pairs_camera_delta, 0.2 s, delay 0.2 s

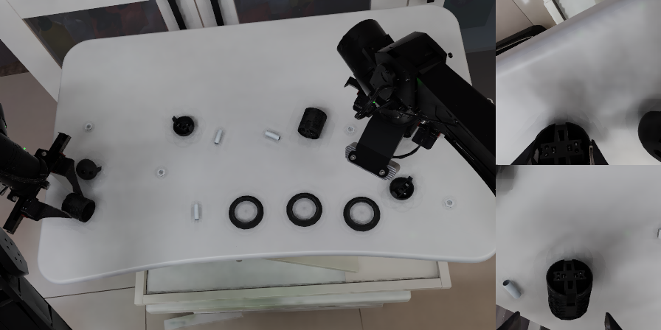R 238 -70 866, 33 13 94, -79 -50 35, 55. L -286 63 927, 43 49 76, 42 -85 31, 36. Camera 849, -13 -40 -90

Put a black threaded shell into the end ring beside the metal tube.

R: position x=+0 y=+0 z=+0 rotation rx=-0.1 ry=+0.0 rz=+0.0 grip=+1 | L: position x=+30 y=-7 z=-33 rotation rx=+11.2 ry=-4.3 rz=+8.2 grip=-36
